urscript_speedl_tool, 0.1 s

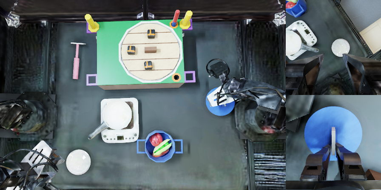R 294 791 78, 0 100 0, -90 0 -43, 5. L -259 595 -148, 30 93 -21, -57 0 -82, 37. Camera 851, -1 99 11, 100 1 0

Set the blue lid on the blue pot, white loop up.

speedl(in_tool([0.051, 0.254, -0.078, -0.07, 0.10, 0.18]), a=5) # right
rq_move(255) # right
speedl(in_tool([-0.007, -0.004, -0.001, 0.02, 0.04, -0.01]), a=5) # left
rq_move(103) # left
